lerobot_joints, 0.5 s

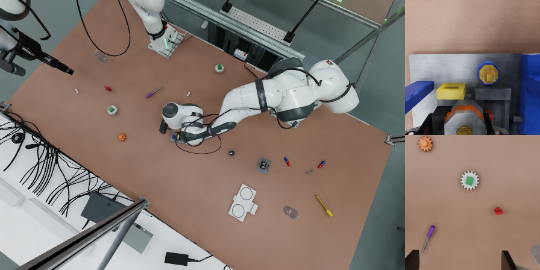R joints -1 4 1 -93 0 91 -2, 552 -520 399, -12 1 -99, 4 -100 -1, 89. L joints -35 50 -17 -79 21 127 11, 493 -15 38, 5 2 -100, -94 -33 -5, 56. Camera 594 201 971, -16 -10 -98, -51 86 -1
{"right_j1.pos": -0.7, "right_j2.pos": 3.6, "right_j3.pos": 1.5, "right_j4.pos": -92.8, "right_j5.pos": 0.2, "right_j6.pos": 90.9, "right_j7.pos": -1.8, "right_grip.pos": 100, "left_j1.pos": -35.3, "left_j2.pos": 50.4, "left_j3.pos": -17.2, "left_j4.pos": -79.0, "left_j5.pos": 20.6, "left_j6.pos": 126.7, "left_j7.pos": 10.7, "left_grip.pos": 63}

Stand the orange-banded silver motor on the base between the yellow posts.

{"right_j1.pos": -0.7, "right_j2.pos": 3.6, "right_j3.pos": 1.5, "right_j4.pos": -92.8, "right_j5.pos": 0.2, "right_j6.pos": 90.9, "right_j7.pos": -1.8, "right_grip.pos": 100, "left_j1.pos": -34.1, "left_j2.pos": 48.8, "left_j3.pos": -18.4, "left_j4.pos": -82.8, "left_j5.pos": 18.9, "left_j6.pos": 128.8, "left_j7.pos": 12.1, "left_grip.pos": 18}
